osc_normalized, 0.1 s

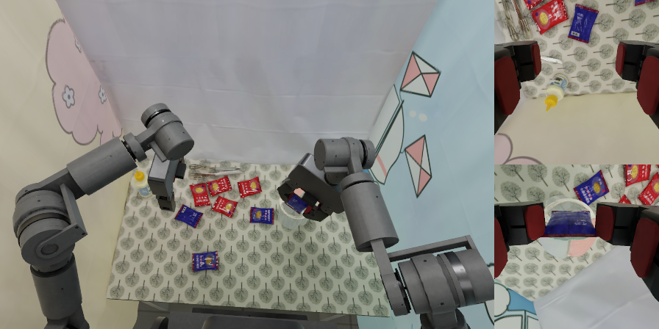R 468 -135 245, 15 17 -97, 52 83 23, 47. L 485 280 267, 7 12 -99, -99 13 -6, 106. Camera 37 11 1261, 49 3 -87, 6 -100 0

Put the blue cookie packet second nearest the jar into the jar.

[0.006, -0.010, -0.004, -0.040, 0.009, -0.003, 0.30, 0.000, 0.000, 0.000, 0.000, 0.000, 0.000, -1.00]
